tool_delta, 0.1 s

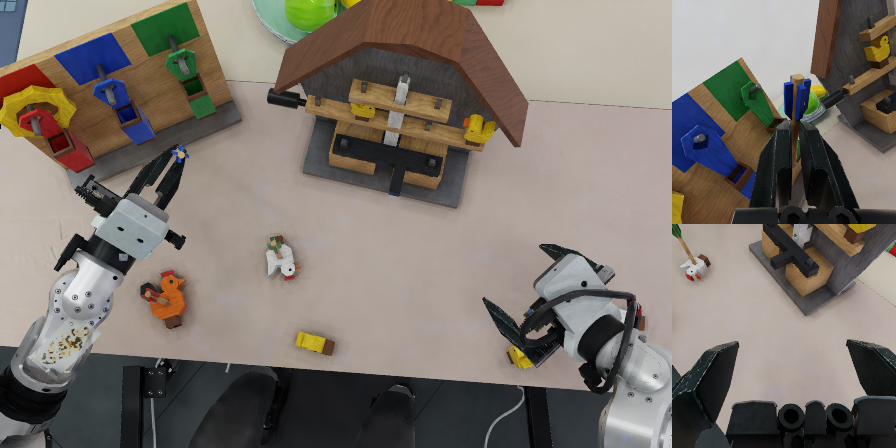R 196 677 106, -50 60 63, 74 -8 66, 82. L -167 627 225, 49 1 87, 76 48 -44, 6. Camera 820, 0 97 24, 100 0 0

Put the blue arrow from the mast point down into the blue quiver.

R500500500500500500501 L498476492513503481494
